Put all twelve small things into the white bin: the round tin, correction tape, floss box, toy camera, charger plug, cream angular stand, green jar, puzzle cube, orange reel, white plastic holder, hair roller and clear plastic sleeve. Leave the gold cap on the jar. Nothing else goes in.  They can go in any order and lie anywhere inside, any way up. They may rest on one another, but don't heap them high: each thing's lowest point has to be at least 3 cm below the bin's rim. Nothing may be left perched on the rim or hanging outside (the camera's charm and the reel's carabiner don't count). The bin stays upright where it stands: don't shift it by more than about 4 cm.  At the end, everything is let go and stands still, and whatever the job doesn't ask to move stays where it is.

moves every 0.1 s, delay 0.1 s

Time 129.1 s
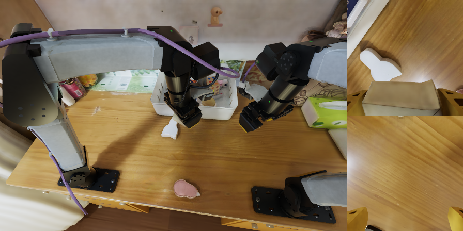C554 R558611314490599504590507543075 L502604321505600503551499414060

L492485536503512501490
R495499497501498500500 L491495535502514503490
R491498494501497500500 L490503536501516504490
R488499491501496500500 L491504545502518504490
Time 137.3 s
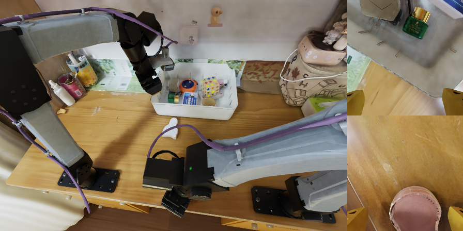C554 R495631272480598508548503588075 L474603358511598517543510410072

R507510503501500496500 L470488481508467493500
R506508503501500497500 L469490481508467492500
R505507503501500497500 L469492482508467492500
R505507502 L469500481508468492500
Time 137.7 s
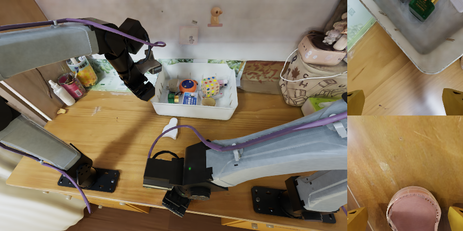C554 R495632272481598508548502588075 L466602350512597522567508426072

R505507502 L471505483508469492500
R505507502 L478504490507476494500
R505507502 L482504494507478494500
R505507502 L485503497508481494500
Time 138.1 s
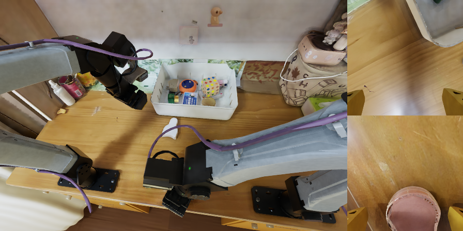C554 R496632273481598508548502588075 L458605342512596526583505444072

R505506502 L484505495507482495500
R504504502 L486501498507485496500
R502501502 L489499501507487497500
R501501502 L489500501507488498500
